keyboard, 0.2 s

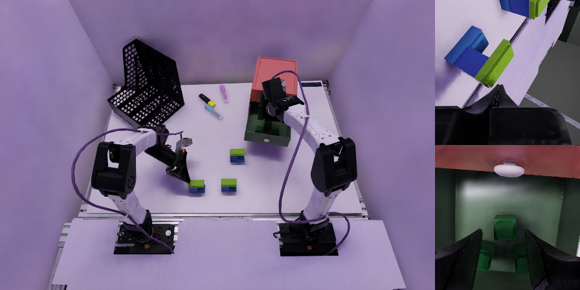R 196 801 623, 7 75 66, 99 2 -12, 52. L -135 863 370, 77 57 -27, 54 -82 -18, 0. Camera 952, -2 86 52, 100 2 0

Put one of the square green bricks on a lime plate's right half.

R> f1 w1
